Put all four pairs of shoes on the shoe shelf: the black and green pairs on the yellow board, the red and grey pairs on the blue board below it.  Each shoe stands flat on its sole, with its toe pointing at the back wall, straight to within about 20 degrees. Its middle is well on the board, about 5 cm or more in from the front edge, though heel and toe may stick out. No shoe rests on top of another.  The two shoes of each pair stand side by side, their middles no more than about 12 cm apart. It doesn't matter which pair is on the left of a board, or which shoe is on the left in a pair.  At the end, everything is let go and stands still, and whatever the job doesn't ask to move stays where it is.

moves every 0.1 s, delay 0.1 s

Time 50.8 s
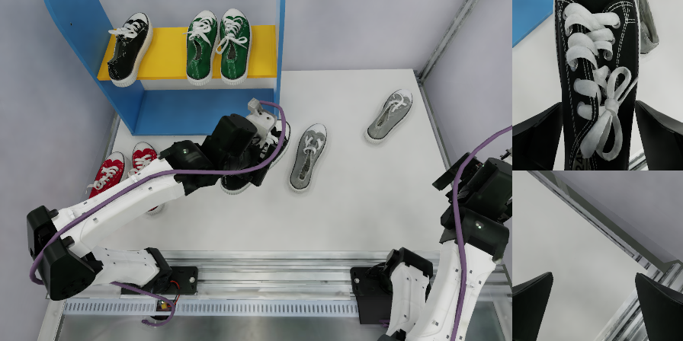C562 R621666321565551556565501424087 L486663342538567563584503446074

L419452503504476498490
L422447503505477496490
L424441505507477495490
L426439505509479494490
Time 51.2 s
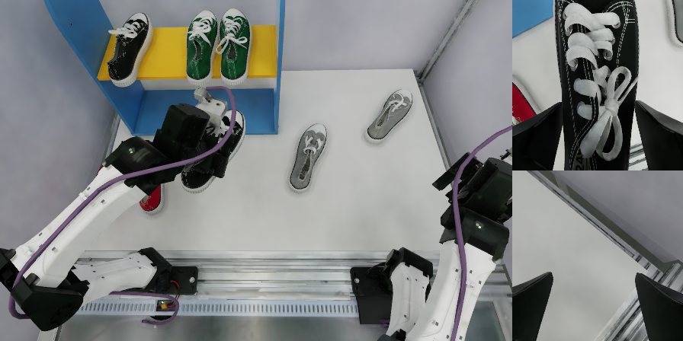C562 R621666321565551556565501424087 L462653342520569570595504469074

L429440503508481494490
L436445504509484496490
L444448505509486497490
L459456506510490498490
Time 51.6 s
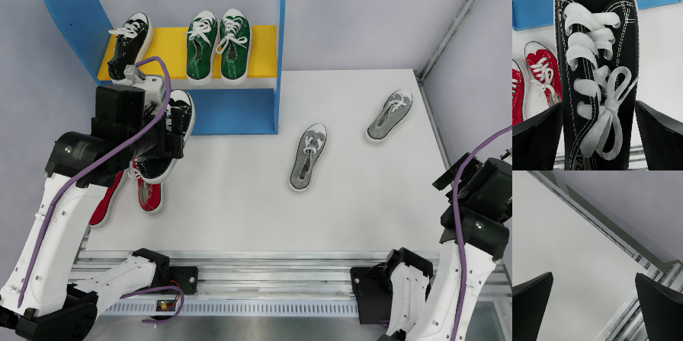C562 R621666321565551556565501424087 L439641343503566575600501495074

L469461508511493499490
L485470509510497500490
L494477509508501500490
L500479508508502500490
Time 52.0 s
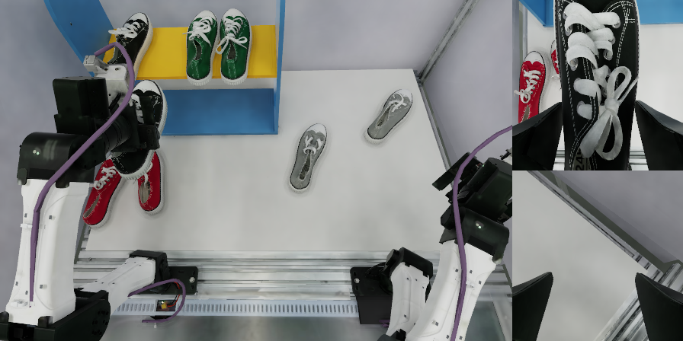C562 R621666321565551556565501424087 L431636343497564577600501503074

L500479508508502500490
L499477509509501500490
L499477509510501500490
L499478509509501500490
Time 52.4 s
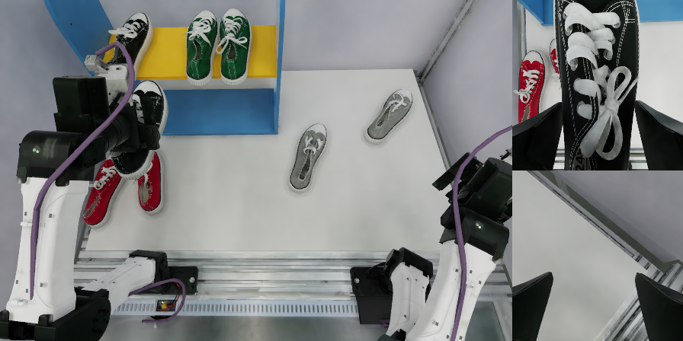C562 R621666321565551556565501424087 L431635343498563577600500502074

L500484508507501500490
L500489506506501500490
L501494505504500500490
L500498503
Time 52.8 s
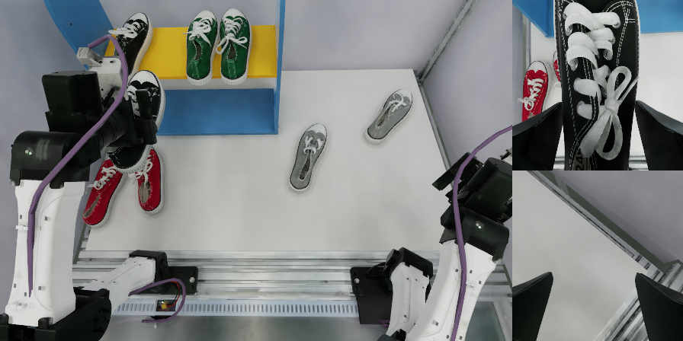C562 R621666321565551556565501424087 L431631344499559581600501501074

hold
hold
L500502499
L500503499
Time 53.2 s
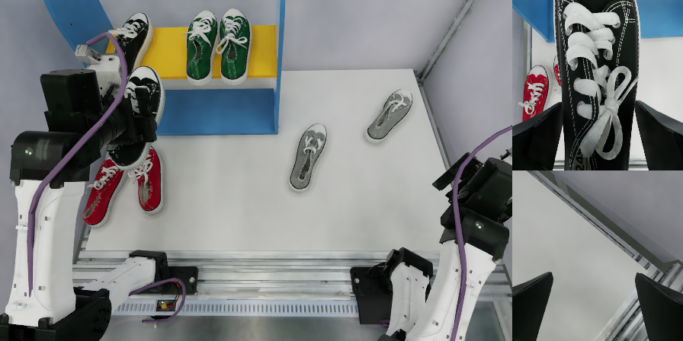C562 R621666321565551556565501424087 L431630345499558582600501501074

L501503499
L501503499
L501503499
L500503499
L499503499
L499502499
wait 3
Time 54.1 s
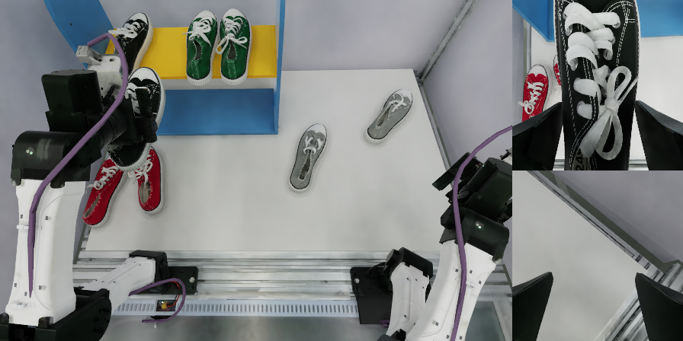C562 R621666321565551556565501424087 L431631345499558581600501501074

L500498517502500499490
L501496534504500499490
L502498556504500499490
L501500573503500499490
L500500580503499499490
L499495580504499499490
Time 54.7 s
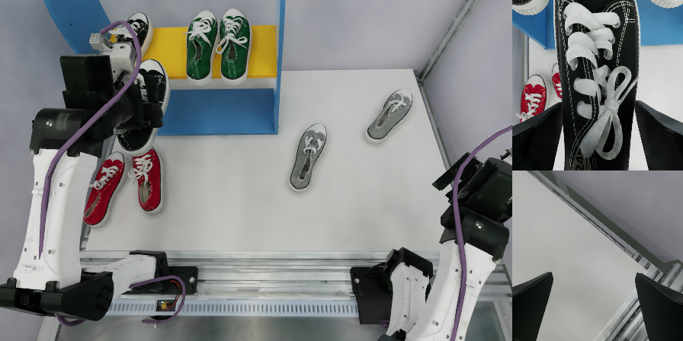C562 R621666321565551556565501424087 L431636362498561579600501502074

L500491576505500499490
L499490575505500499490
L498493570504500499490
L498497566502500499490
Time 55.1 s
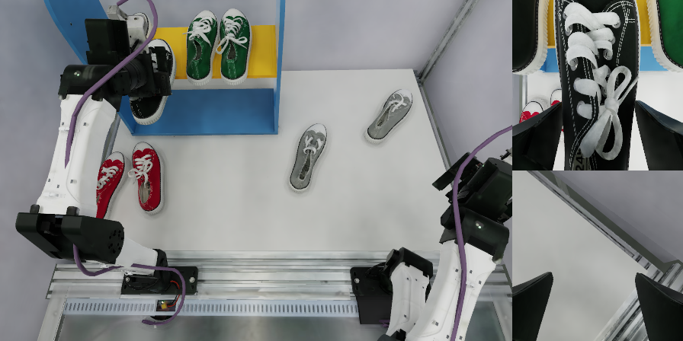C562 R621666321565551556565501424087 L431637384497561579600501503074

L498500561
L499501558500500499490
L498501550
L498501544500500499490
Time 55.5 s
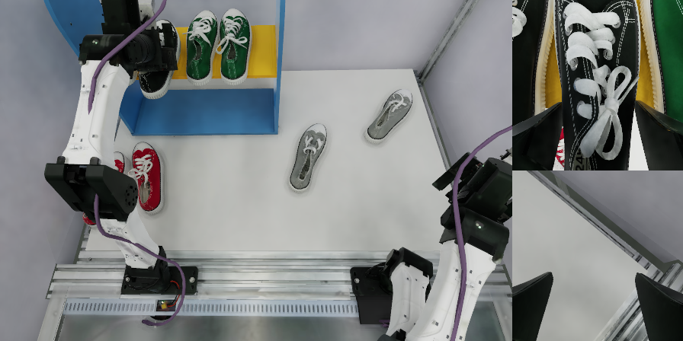C562 R621666321565551556565501424087 L431639402496560580600501504074

L497503531500500499490
L497505521501501499490
L496504508
L496500502500501499490
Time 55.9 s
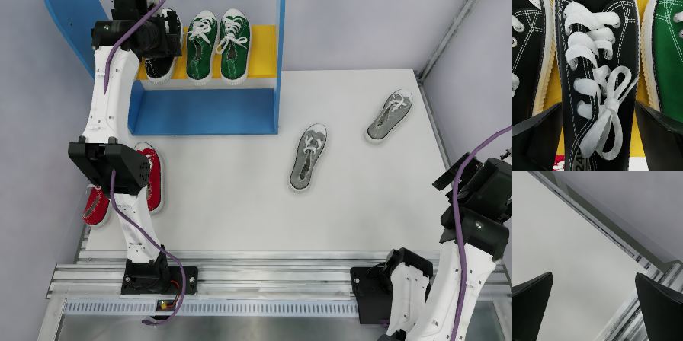C562 R621666321565551556565501424087 L431640414496559581600501504074

L496498501
L497498501
L497498501500501499514
L497498501500501499513
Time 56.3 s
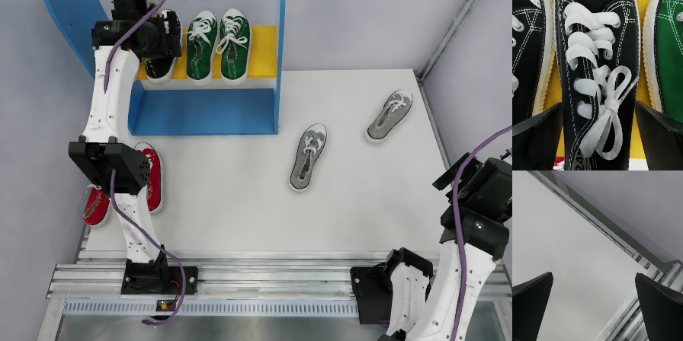C562 R621666321565551556565501424087 L431641414496559580600501504074

L497498501500501499513
L498502499
L499511497495500500500
L501515496494501501500
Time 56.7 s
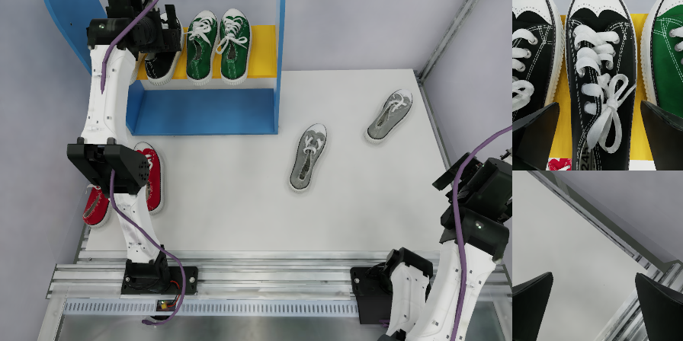C562 R621666321565551556565501424087 L430636415497555584600499504086

L501515496494501501500
R501496516503501498500 L501503493496500501500
R502493532507502496500 L501488491498500501500
R497496558510499495500 L501480488501500501500
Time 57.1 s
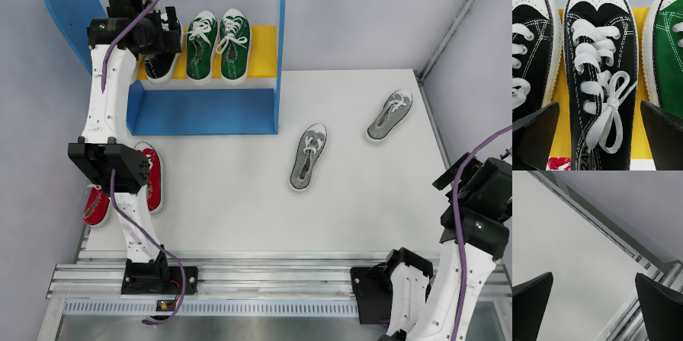C562 R620666324564550558567501425087 L430638414497558582600500504086

R493499576511497496500 L501476485
R490506583510495497500 L501485470500501501500
R488509585509494497500 L501483457
R487509583509494497500 L501475436504502501500
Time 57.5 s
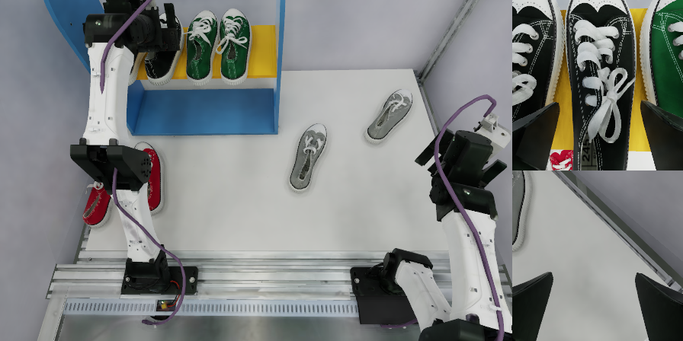C562 R615672347558550565575501433087 L430639410497562579600500504086

R484506583509493497500 L502458426513502501500
R484501583510493497500 L501458418517502500500
R484495586511492497500 L500463418519502501500
R484494586511492497500 L493488432519498501500
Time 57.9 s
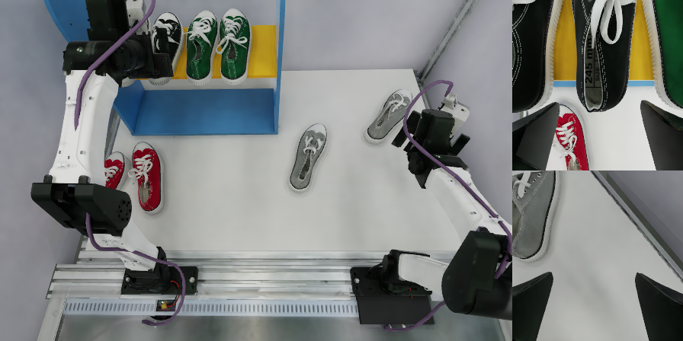C562 R609682370551551569581499441087 L429632383498558582600499503086

R483498584509491497500 L488513445518495501500
R483500574507492497500 L481540460514492501500
R483501566505492497500 L475551469512490501500
R486498549505493498500 L470554474512489502500
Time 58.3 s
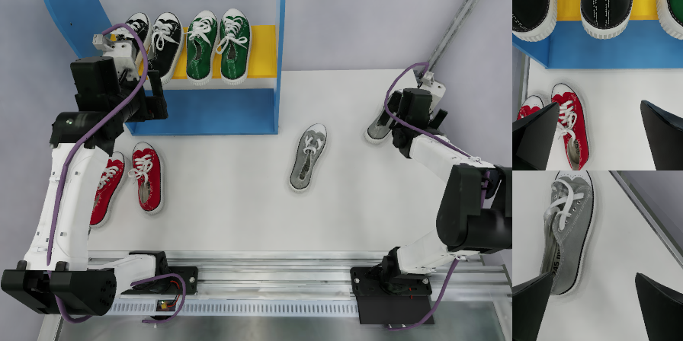C562 R605687391546549574585499447087 L427645364495551586600499506086

R489495538504495498500 L469555473512488502500
R492492523504496499500 L470554472513489502500
R494491515503498499500 L471553472512489503500
R494491510503498499500 L474549474510490503500
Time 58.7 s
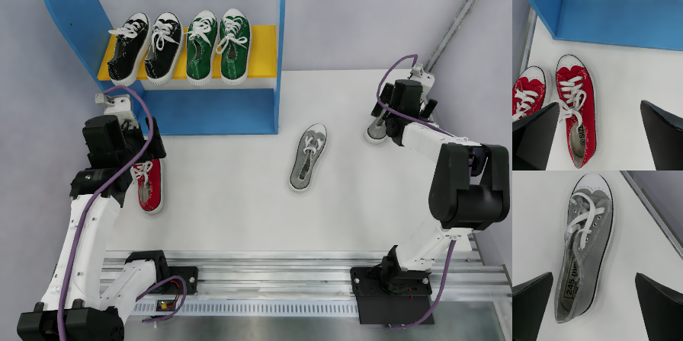C562 R603688398545549575586499449087 L419666353486550586599499516086

R494491508503498499500 L477546477508492503500
R494492508503498499500 L482536482506494502500
R494492508503498499500 L487529485503496502500
R495492508 L494514493503498502500
